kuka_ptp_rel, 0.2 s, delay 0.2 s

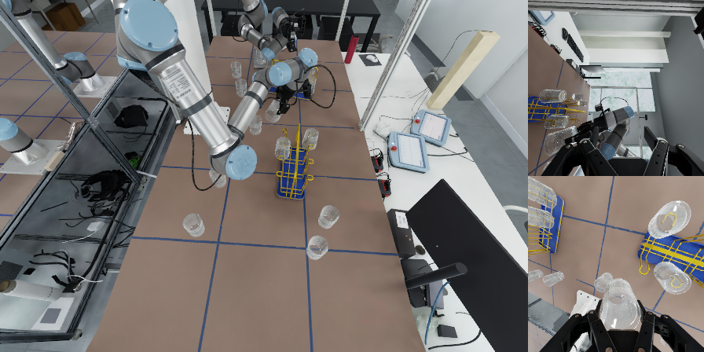R joints 53 -53 110 -123 145 28, 435 -199 281, -31 20 -93, 20 -94 -27, 71. L joints -46 -126 -95 -185 -104 -122, 512 26 497, 30 -96 0, 0 0 100, 88. Camera 403 -1122 1004, -2 57 -82, 100 5 1

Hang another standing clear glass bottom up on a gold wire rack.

R: PTP_REL {A1 -0.39, A2 -0.14, A3 0.63, A4 0.96, A5 -4.20, A6 0.85}
R: GRIP(39.8)
